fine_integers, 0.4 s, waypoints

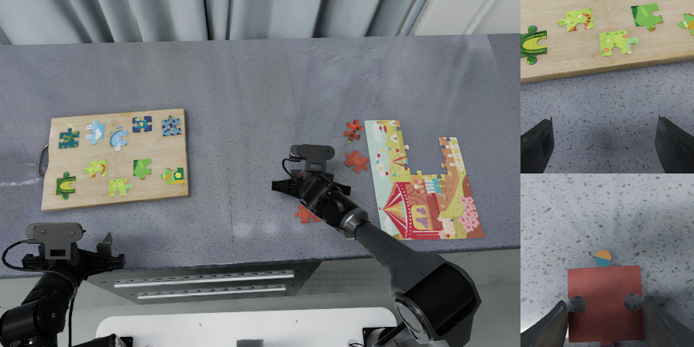R 353 -142 13, 49 -3 -87, -9 -100 -2, 44. L 206 306 104, 72 0 -69, -2 -100 -3, 69. Camera -1 4 859, 41 -4 -91, -3 -100 3
35320,-14167,1309,30312,-1387,8026,4415,20622,30617,10400,-28768,467,-12214,6907

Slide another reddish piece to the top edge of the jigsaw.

33859,-20649,-22,29610,-4080,6481,4024,21122,30776,9108,-29285,359,-11327,7020
